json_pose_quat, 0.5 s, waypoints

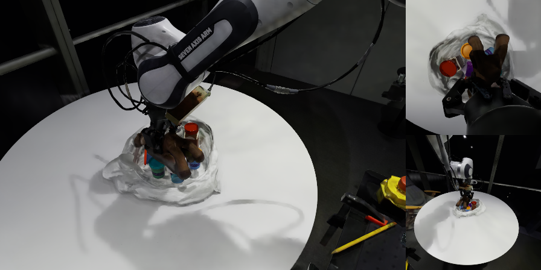R 688 91 95, -2 -1 -100, -14 99 0, 60. Camera 254 444 608, 49 -58 -65, -77 -64 0
{"arm": {"position": [0.688, 0.091, 0.095], "rotation": [0.011, 0.069, -0.998, 0.002], "gripper": 0.060}}

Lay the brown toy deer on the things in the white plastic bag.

{"arm": {"position": [0.690, 0.092, 0.105], "rotation": [0.001, 0.066, -0.998, 0.000], "gripper": 0.077}}
